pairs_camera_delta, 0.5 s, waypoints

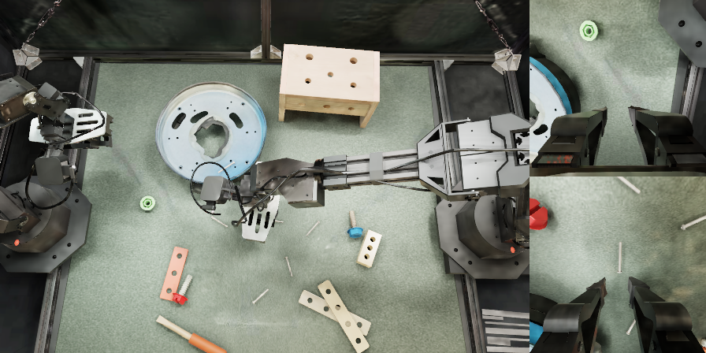R 0 78 866, 1 32 95, -16 94 -31, 22. L -327 -66 834, 19 30 93, -98 6 18, 22. Camera 887, 0 -32 -95

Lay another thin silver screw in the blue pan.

R: position x=+8 y=+13 z=+27 rotation rx=+0.0 ry=+0.8 rz=+0.7 grip=+1 | L: position x=+0 y=+0 z=+0 grip=+1
